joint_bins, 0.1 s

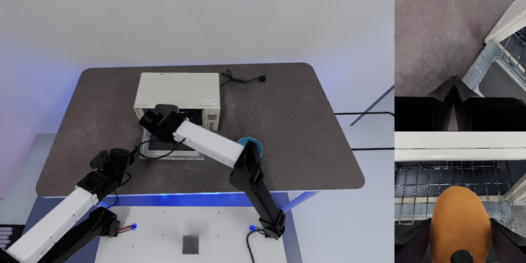R joints 58 123 119 -60 39 53, 362 61 171, 68 -6 -73, -8 -100 2, 61. L joints -26 47 28 -26 -26 -60, 256 259 117, 76 12 -64, 49 -74 45, 0. Camera -108 -38 865, 54 1 -84, 0 -100 -2

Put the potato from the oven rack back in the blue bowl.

127 129 128 128 128 128 129 128 128 128 128 128 128 1
